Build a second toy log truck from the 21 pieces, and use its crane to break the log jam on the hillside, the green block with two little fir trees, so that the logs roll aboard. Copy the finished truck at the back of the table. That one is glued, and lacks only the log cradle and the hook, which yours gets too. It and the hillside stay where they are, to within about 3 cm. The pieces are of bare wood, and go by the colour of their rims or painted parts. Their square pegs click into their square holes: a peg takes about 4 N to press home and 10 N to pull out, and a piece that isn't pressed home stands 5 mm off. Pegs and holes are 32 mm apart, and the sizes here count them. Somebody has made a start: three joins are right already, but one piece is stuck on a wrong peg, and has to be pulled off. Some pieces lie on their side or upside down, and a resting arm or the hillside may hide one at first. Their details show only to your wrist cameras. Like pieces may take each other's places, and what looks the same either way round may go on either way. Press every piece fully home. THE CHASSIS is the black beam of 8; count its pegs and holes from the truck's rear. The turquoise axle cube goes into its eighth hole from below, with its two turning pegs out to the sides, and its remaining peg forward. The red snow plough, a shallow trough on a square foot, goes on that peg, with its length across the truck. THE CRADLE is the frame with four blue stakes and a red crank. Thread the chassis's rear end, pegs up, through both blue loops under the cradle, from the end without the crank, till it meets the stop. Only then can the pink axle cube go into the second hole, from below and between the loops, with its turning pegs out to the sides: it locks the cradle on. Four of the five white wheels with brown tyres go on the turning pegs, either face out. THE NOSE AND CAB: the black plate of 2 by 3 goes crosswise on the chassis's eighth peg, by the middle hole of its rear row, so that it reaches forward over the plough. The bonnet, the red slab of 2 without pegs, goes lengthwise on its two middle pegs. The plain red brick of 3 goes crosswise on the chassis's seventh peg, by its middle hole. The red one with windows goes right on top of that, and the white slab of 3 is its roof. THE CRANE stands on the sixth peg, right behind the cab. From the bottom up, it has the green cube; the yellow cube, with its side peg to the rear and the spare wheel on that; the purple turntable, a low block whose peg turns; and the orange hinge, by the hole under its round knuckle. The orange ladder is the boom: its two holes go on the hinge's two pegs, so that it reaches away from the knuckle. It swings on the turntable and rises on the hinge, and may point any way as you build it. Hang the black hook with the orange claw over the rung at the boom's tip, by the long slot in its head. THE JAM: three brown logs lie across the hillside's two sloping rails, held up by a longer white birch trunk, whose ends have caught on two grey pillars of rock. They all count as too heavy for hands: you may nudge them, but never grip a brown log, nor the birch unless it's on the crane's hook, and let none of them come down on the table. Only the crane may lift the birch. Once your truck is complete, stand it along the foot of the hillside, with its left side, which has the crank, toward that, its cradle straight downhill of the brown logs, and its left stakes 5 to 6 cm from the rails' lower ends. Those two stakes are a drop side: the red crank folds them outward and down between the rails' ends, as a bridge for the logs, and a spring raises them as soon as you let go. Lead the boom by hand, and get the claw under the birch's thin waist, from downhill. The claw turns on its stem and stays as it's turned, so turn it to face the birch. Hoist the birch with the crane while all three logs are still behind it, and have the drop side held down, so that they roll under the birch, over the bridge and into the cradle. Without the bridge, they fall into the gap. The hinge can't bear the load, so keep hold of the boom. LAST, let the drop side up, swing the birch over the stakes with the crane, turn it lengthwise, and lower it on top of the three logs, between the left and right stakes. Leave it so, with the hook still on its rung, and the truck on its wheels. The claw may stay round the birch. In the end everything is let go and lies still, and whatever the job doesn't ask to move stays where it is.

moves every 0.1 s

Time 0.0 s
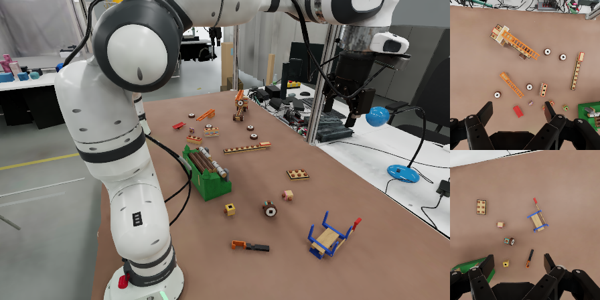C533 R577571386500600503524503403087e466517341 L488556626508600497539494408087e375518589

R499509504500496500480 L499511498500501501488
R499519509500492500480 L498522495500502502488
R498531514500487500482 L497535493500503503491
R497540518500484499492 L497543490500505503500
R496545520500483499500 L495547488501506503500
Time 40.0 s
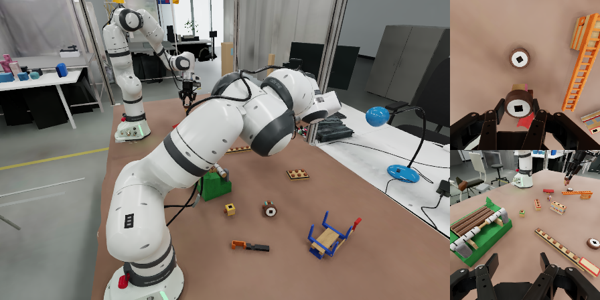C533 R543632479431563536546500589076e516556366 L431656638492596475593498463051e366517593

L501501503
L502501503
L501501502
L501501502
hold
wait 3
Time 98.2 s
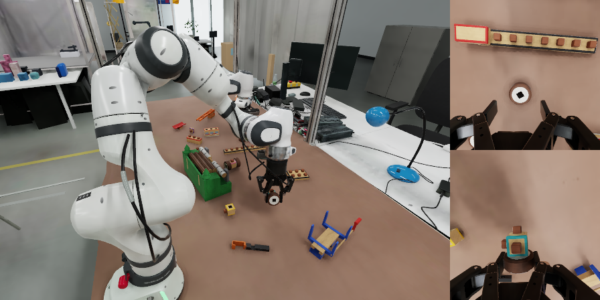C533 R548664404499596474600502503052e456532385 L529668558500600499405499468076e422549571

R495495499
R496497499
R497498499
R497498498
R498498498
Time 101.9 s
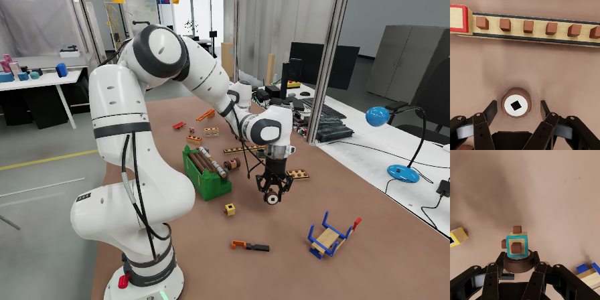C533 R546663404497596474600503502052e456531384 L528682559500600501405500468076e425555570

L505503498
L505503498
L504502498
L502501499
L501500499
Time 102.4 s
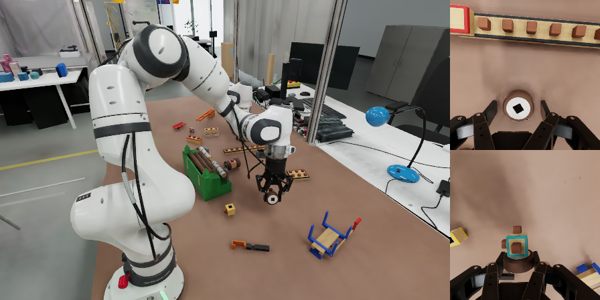C533 R546663404497596474600503502052e456531384 L529683558500600500405500468076e426556570

hold
hold
hold
R498499510503499500490 L500499499500500501460
R495497521506499500490 L500499499500500501460
R491495535509498499490 L499497500500500501460
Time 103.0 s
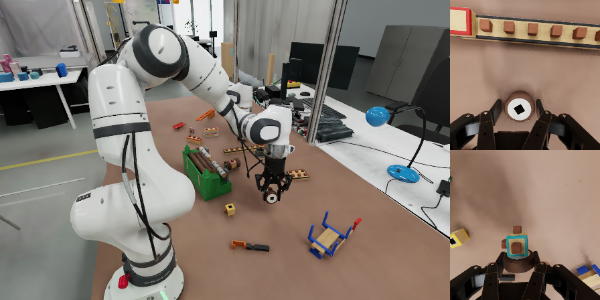C533 R545662406497597475600503503052e456530383 L529683558501600500405500468057e426556570

R490493546512498499490 L498496500500500501460
R489493552514499499490 L498494501500500501460
R490493554514499499490 L497489500500500501460
R491493555514499499490 L497485500500500501460
R491493555514499499490 L496482500
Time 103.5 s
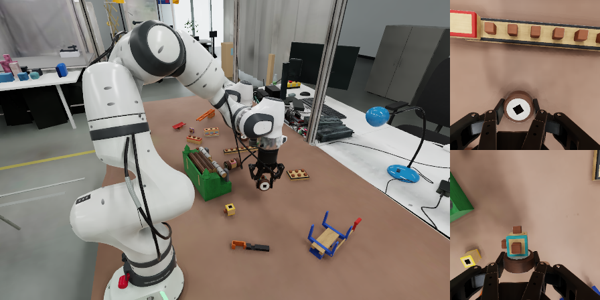C533 R540659422498599488600503506052e455528379 L531682558502600500405501468052e426556570

R491493556514499499490 L494475501
R491492556514499499490 L492470501
R492492555514499499490 L490467502
R492492555514499498490 L489465502
R492492556514498498490 L489466502501500503490
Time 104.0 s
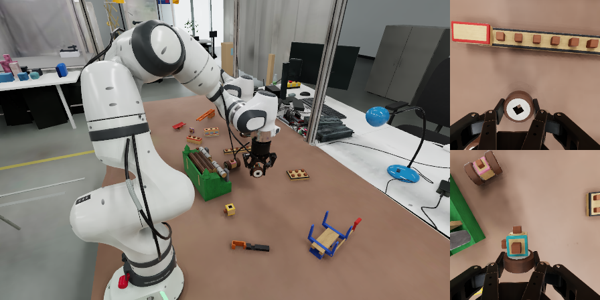C533 R535657439498600503600501506052e454527378 L532674558502600499405502467052e424553571

R493492555514498499490 L488467502501501503490
R493492555514498499490 L484473508499499504490
R494492555514498499490 L480478514498498504490
R496493554513498498490 L477483519496497504490
R497493554513498498490 L472482519493495505490
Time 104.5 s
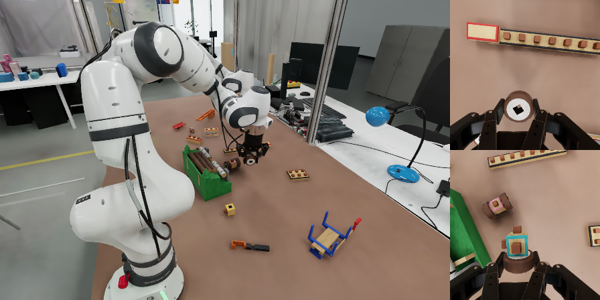C533 R529653456498599516600501507052e453528378 L532667560502600498406501465052e422550573

R498494554512498498490 L468479517490494506490
R499495553512498498490 L466476515488493507490
R500497553512499497490 L466473511487493507490
R501498554511499497490 L466472507487493507490
R501499553511499497490 L467473503487493507490
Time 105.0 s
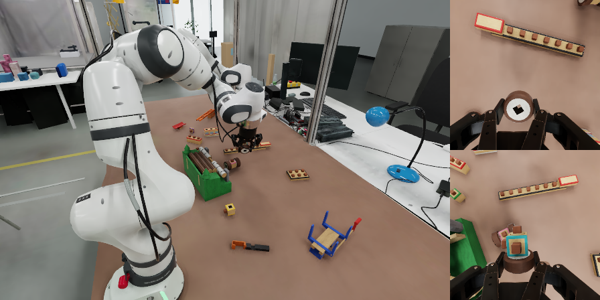C533 R523649475496595532600501508052e452529381 L526661566497598481412489454052e419544580

R501500554510500497490 L468474500487493507490
R501500555511500497490 L469475497487493506490
R502501555510500497490 L471475496487493506490
R502501556510500497490 L472475494487493506490
R502501556510501497490 L472474493487493506490
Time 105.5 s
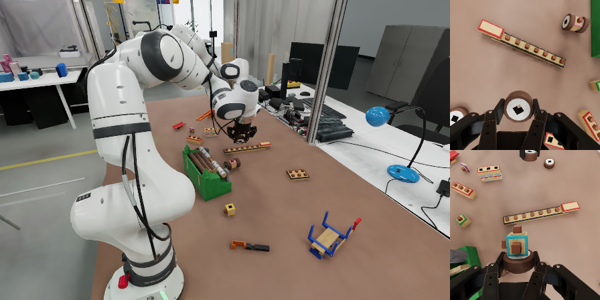C533 R519645492496590543600501507052e451533386 L521653566495593465419476446052e415540585

R502501556510501497490 L473475492487493506490
R501502557510501497490 L474475490487493506490
R501502557510501497490 L475475488487492506490
R501502557510501497490 L476475487487492506490
R502503553510501497490 L476473482486490507490
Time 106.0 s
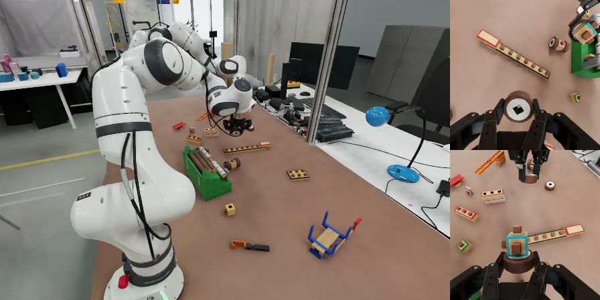C533 R514642509497585553600501505052e449538392 L518646562496586449427462443052e412538588

R503503550509502498490 L476470477484489508490
R505505541507502498490 L477467471482487509490
R507506534506501498490 L478466467482486509490
R509507524504501498490 L480468465483487509490
R511507517503501498490 L482471465485489508490
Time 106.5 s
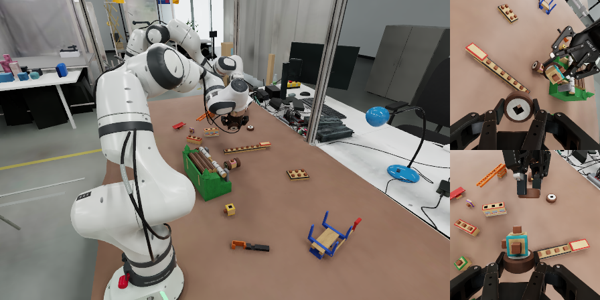C533 R512641520497581558600501504052e448543396 L517636551500572430440444442052e409535590

R511508513503501498490 L483475469488491507490
R510507511503501498490 L483482477492493506490
R509507510502501498490 L484486482494495505490
R509508510502501498490 L486489485495496504490
R509508509 L487490486496497504490
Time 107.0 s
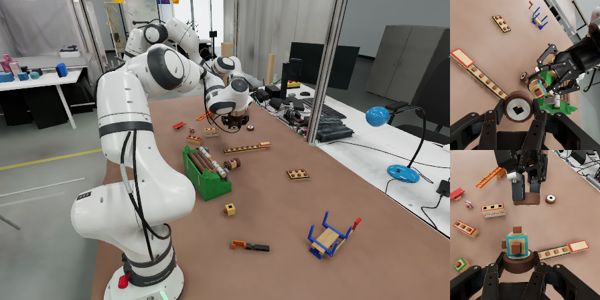C533 R512641520497581559600501504052e448543397 L516631543503564423447436445052e408534589

R509508509 L488491488497497503490
R509508509 L489492489498498503490
R509508509 L489493490499498503490
R509508509 L490493490499498503490
R509508509 L490493490499498503490
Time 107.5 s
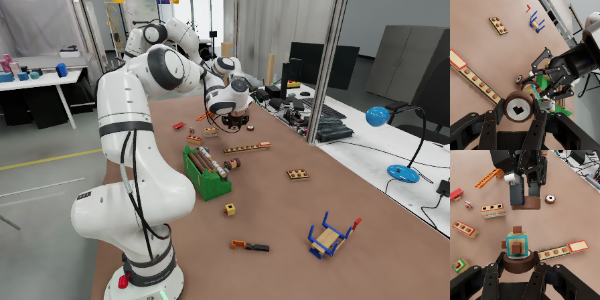C533 R513641521498581559600500504052e448543397 L516630539503561421449433446052e408534589

R508508508 L490494492499498502490
R506506506 L490496495
R504503504 L490497498
R501499502 L490498499
R499497501 L490498499
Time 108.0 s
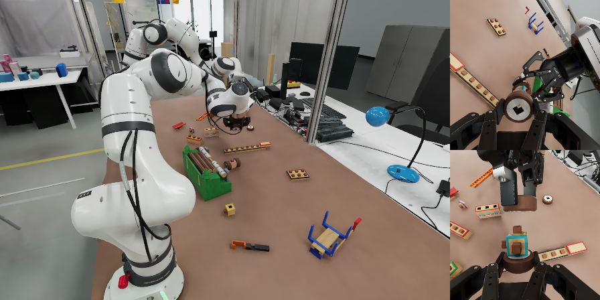C533 R515644523499580560600499503052e449546399 L517629537503560420450432447052e408534589

R498496499 L490498499
R498496499 L491498499
R498497498 L493498500
R498497498 L496498500
R498497498
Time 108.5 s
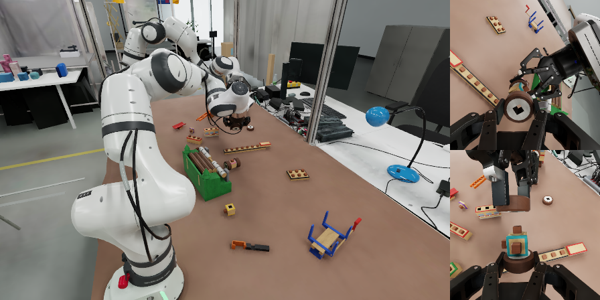C533 R515644523500580560600499503051e449546399 L514628537503560420451431446052e405532588

R498497498
R498497498 L501501500
R498497498 L502502499
R498497498 L502502499
R498497498 L502501499
R498497498 L502501499
R498497498 L502501499
R498497498 L502501499
R498498498 L502501499
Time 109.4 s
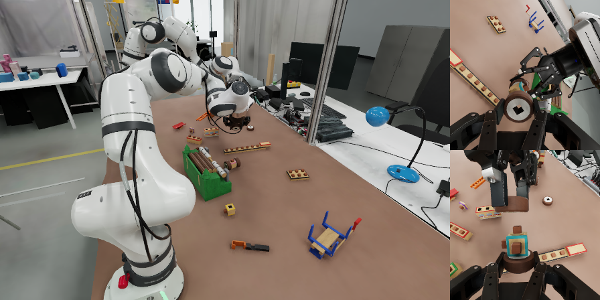C533 R515643523499580560600498503051e449546399 L513628537503561421452431446052e405532588

R499499497 L502501499
R499500497 L502501500
R499501497 L502501500
R499502497 L502501500
R499502496 L502501500
R499502496 L504502499
R499502496 L505503499499499499490
R499502496 L506504498
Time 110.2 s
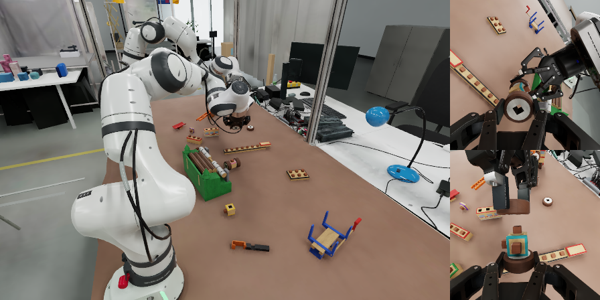C533 R515643523499580560600498503051e449546399 L514628537504561421452432445052e405532588

R499502496 L506505498499500498490
R499502497 L504507497
R499501497 L504507496
R498500498 L503507495
R498500498 L503507496
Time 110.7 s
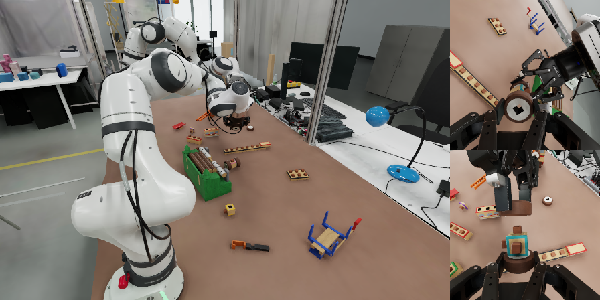C533 R515643523499580560600499503051e449546399 L515629536505560421452432445052e405532588

R498500499 L503507496
L503506497
L503505498
L502505499
L502504499
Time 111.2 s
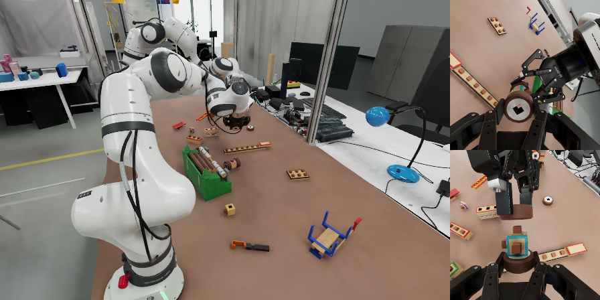C533 R515643523499580560600499503051e449546399 L515630535505560420452432445052e406532588

L502504499
L502503500
L502502500
L502502500
L502502500
L502502500
L502502500
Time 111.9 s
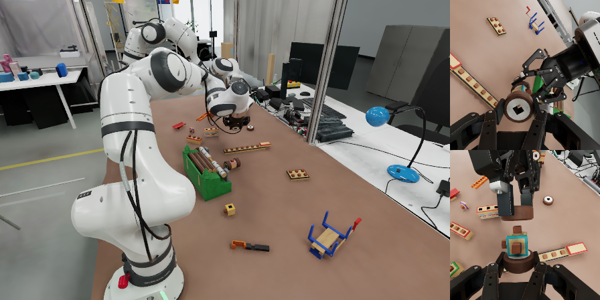C533 R515643523499580560600499503051e449546399 L515630535505560420451432446052e406533588

L502501500
L502500500
L502499500
L502498500
L502499500
L501500499
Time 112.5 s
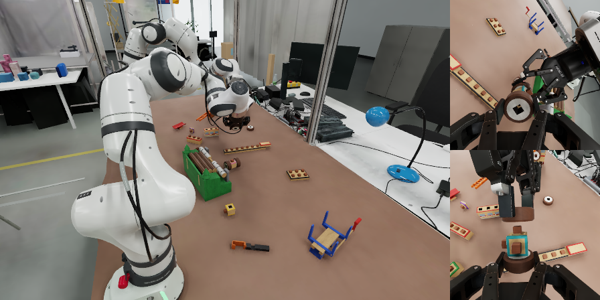C533 R515643523499580560600499503051e449546399 L515631534505560420450432446052e406533588

hold
hold
hold
hold
L500500500
L499500499
hold
hold
hold
hold
L499501500
L498502500
L498502500
L498501500
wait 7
L499500499499499500490
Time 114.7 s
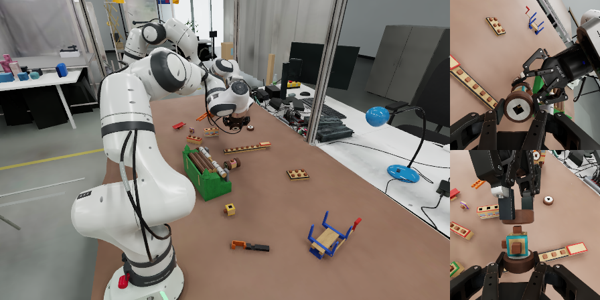C533 R514643523499580560600499503051e449546399 L515631534505560420451432446052e407533588

L499501498
L499501498
L499501498
L499501498
L500501498
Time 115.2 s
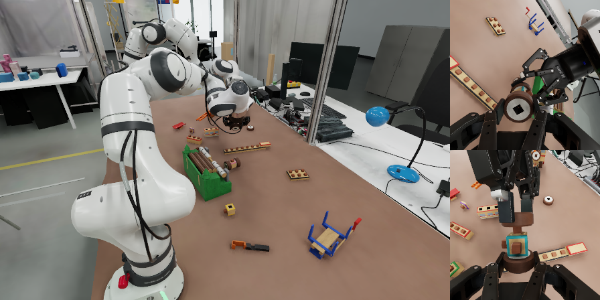C533 R514643523499580560600499503051e449546399 L515632533505559420451431446052e407533588

L500502497
L500502497
L500502497
L500503496
L500502496
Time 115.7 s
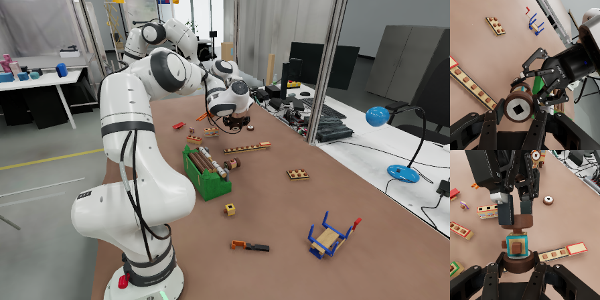C533 R514643522499580560600499503051e449546399 L515632532506559420451431446052e407533587

L501502497
L501501497
L501501498
L501501498
L501501497
L501501498
L501501498
L501501498
L501501498
L501501498
L501501498
L501501498
R500498501 L500503495500501501490
R500497503 L499504493
R500497503 L499504493
R500495504 L499504491500502501490
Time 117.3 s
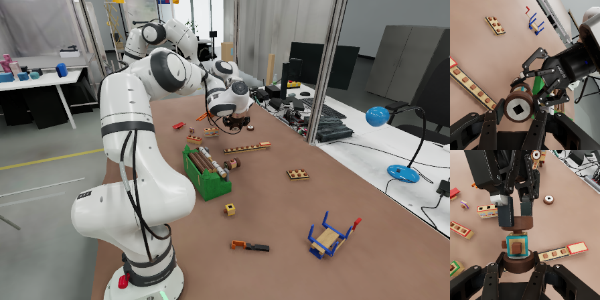C533 R514643522499580560600499503051e449546399 L515633532505559420451431446052e407533587

R500493506501500500490 L498505489
R500492506 L498505489
R500491508 L498505488500502502490
R500489509502500499490 L497506486499503502490
R500489509 L497506487499502502490
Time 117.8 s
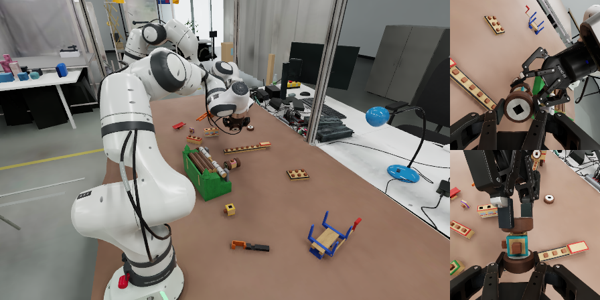C533 R514644522498581559600500503051e449546399 L515634531505559420451431446052e408534587

R500489510 L497506487499502502490
R500488510 L497505488499502502490
R500488511 L497504488
R500487511 L497504488
R500487511 L497504488
R500487511 L497504488
R500487511 L497504488
R499487511 L497504488
R499488511 L496504488
R499488511 L496505488499502502490
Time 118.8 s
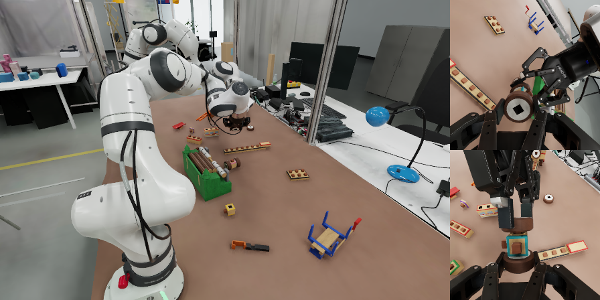C533 R515644522499581559600499503051e449546399 L515634531505559420451431447052e408534587

R498489511 L495505488499502502490
R498489511 L495505488499502502490
R498489511 L495505488499502502490
R498489511 L495505488499502502490
R498488511 L495506487499502503490
R498488511 L495508485499502503490
R498488511 L495508484498502503490
R498488511 L495509483498502503490
R498488512 L495509483497501502490
R498487512 L495509483496500501490
R498487512 L495509484495500502490
R497487512 L494509484494501502490
R496487513503499500490 L493509485495503504490
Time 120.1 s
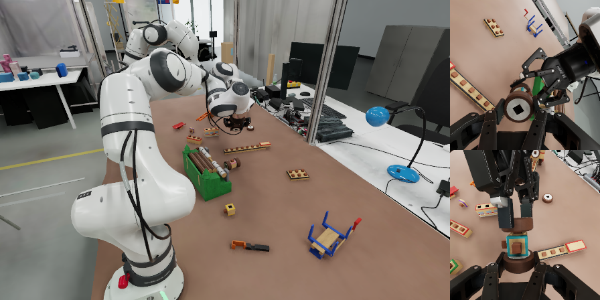C533 R515644521499581559600499503051e449546399 L516634530507557418450430448052e409535587

R495487513503499500490 L493508485495505506490
R495486513503499500490 L493507485497506507490
R495485514503499500490 L493506485499507507490
R495485514503499500490 L493506485502507507490
R495485514503499500490 L493506485504506507490
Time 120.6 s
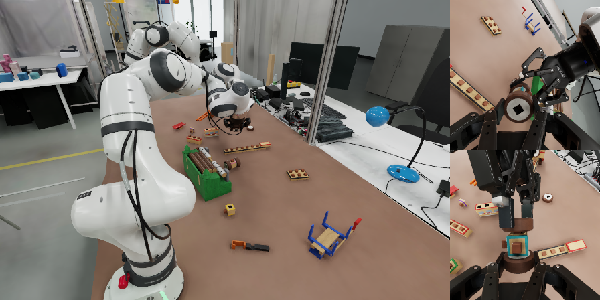C533 R515644521499581559600499503051e449546399 L516635530503556417450429450052e410536588

R495485514503499500490 L493506485505504506490
R495485514503499500490 L492506485506503505490
R494486514503499500490 L492506485506501504490
R494486514503499500490 L492506485506499503490
R494486514503499500490 L491506485504497501490
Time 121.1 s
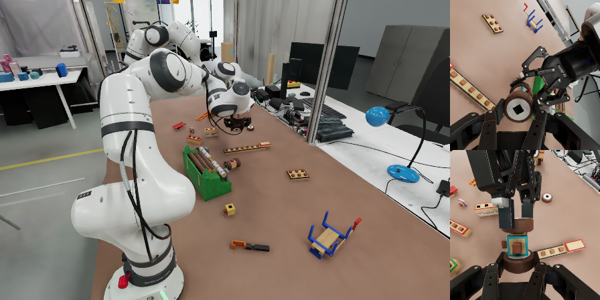C533 R516644521500581559600499503051e449546399 L517634530503559420450431448052e410536587

R493486514503499500490 L490507486503496501490
R492486514503499500490 L489507486500496501490
R492486515503499500490 L489506487498496500490
R492486514503499500490 L489506487496498501490
R492486514503499500490 L489506487495500502490
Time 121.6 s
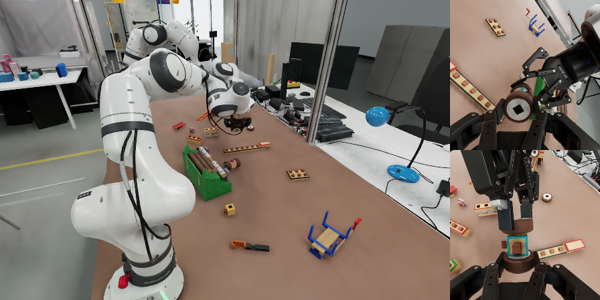C533 R516644521500581559600499503051e449546399 L516635530507559419450432446052e408534587

R492486514503499500490 L489506487496502504490
R492485514503499500490 L490505487497504505490
R493485514504499500490 L490505487498504505490
R493485514504499500490 L491505487500504506490
R494485514504499500490 L491505487500504505490
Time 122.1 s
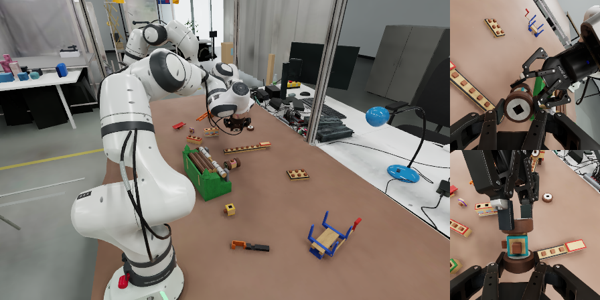C533 R516644521499581559600498503051e448546399 L516635530507558419450431447052e409534587

R494485514504499500490 L492505487500504505490
R494485514504499500490 L492505487500504505490
R494485514504499500490 L492505487500504505490
R494485514504499500490 L492505487500504505490
R494485514504499500490 L492505487500504505490
R494485514504499500490 L492505487500504505490
R494485514504499500490 L492505487500504505490
R494485514504499500490 L492505487500504505490
R494485514503499500490 L492505487500504505490
R494485514503499500490 L492505487500504505490
R494485514503499500490 L492505487500504505490
R494485514503499500490 L492505487500504505490
R500500500500500500490 L500500500500500500490
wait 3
L500500500500500500532
L500500500500500500532
L500500500500500500532
R500502498 L500500501500500500523
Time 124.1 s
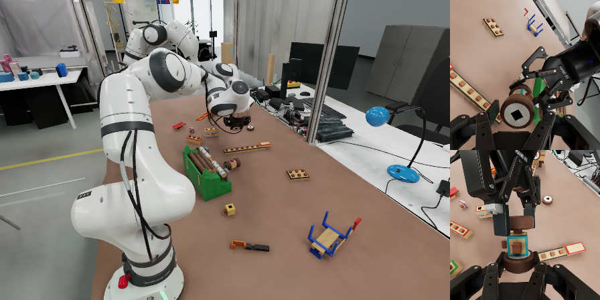C533 R515643522499580559600498503051e448546399 L516635529507558419450432447074e409535587

R501505496 L500497507500500500514
R501506495 L500495511
R501506495 L499491516
R501506495 L497487518
R501506495 L496482520
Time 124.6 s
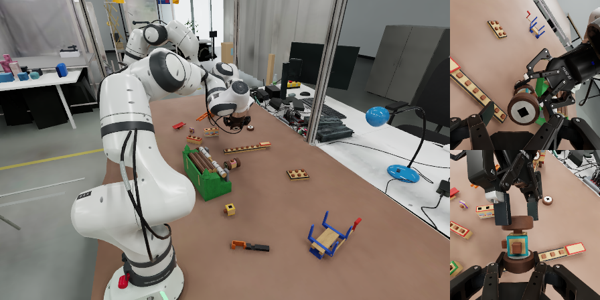C533 R515643522499580560600498503051e448546399 L517634533509558419451432446083e408534588

R501506495 L493479521
R501506495 L492479520
R501505496 L490482518501503501500
R501503497 L490485515501503501500
L489488514502503502500
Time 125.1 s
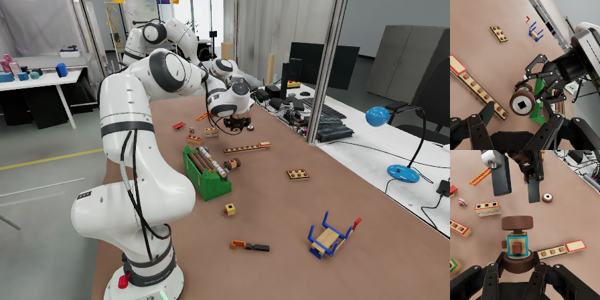C533 R516644521500581559600498503051e448546399 L518630538510556418450432447083e406533590

L489489513502503502500
L489489514502503502500
L489488514502503502500
L489489512501503502500
L489491510501503502500
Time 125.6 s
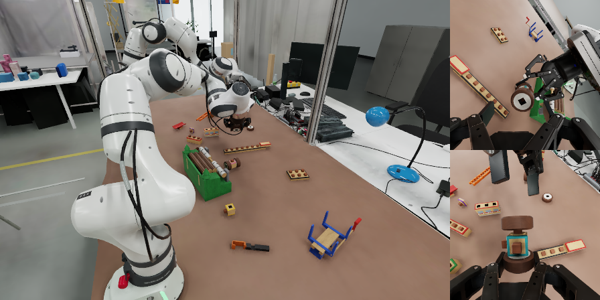C533 R516645521500581559600498503051e448546399 L517628540510556418450432447083e405532590

L490493508502503502500
L490494506502503502500
L490494506502503502500
L490494506502503502500
L490494506502503502500
L490494506502503502500
L492494505501502502500
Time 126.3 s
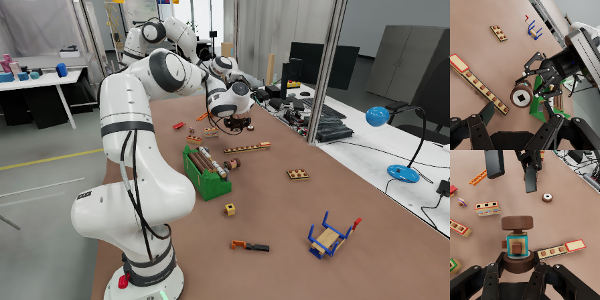C533 R516645521500581559600498503051e448546399 L516627542508557418449432447083e405532591

L495496503
L497498500
L498501498
L499502498
L499502498
L499502498
L499502498
L499502498
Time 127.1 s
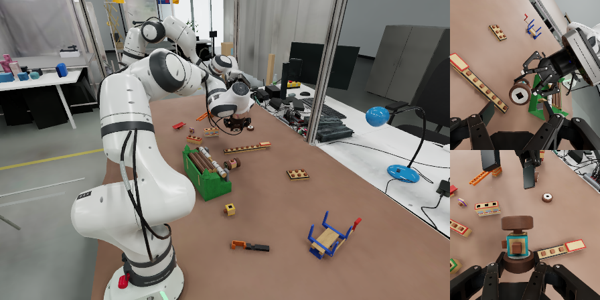C533 R516645521500581559600498503051e448546399 L515626542507557418449432448083e404531591

L499502498
hold
hold
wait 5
L501505493
L502510486
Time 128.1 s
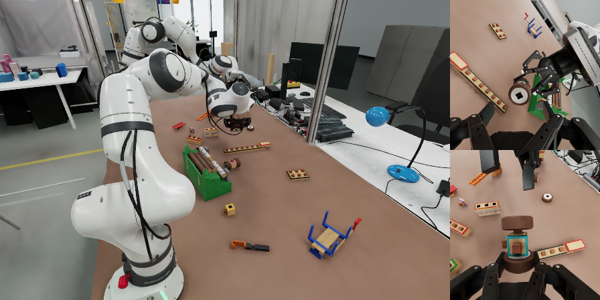C533 R516644521500581559600498503051e448546399 L515626541507558419450431447083e404532590

L503515480500500501500
L505517478
L507516482
L509513485
L510510487
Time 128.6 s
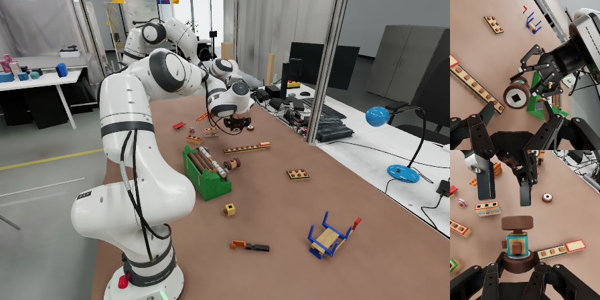C533 R516644521499581559600498503051e448546399 L513631535503558419450431448083e406533588

L511508488500498499500
L511507490
L512506490
L513507490
L513506491499497499500
